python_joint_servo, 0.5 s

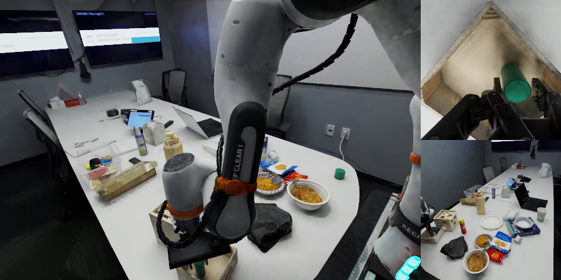R joints 32 35 5 -132 -20 166 83, 386 321 53, 1 -1 -100, 48 88 -1, 41. Camera 42 499 615, 71 -56 -43, -65 -76 -10
arm.servo_j([0.552, 0.613, 0.093, -2.297, -0.349, 2.903, 1.446])
arm.gripper.move(0.041)

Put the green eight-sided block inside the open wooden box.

arm.servo_j([0.501, 0.470, 0.142, -2.392, -0.324, 2.853, 1.417])
arm.gripper.move(0.040)
